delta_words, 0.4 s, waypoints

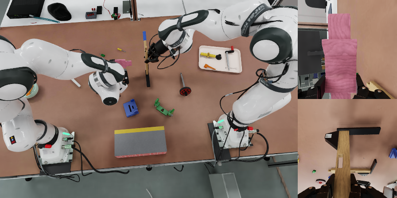R -24 866 675, -66 75 -7, 10 0 -100, 31. L -236 905 666, -10 39 92, 5 92 -38, 55. Camera 1050, -1 91 42, 100 1 0

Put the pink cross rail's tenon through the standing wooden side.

R right 0 close 31 L right 55 down 5 away 4 tipaway 19 cw 1 tipleft 2 close 40
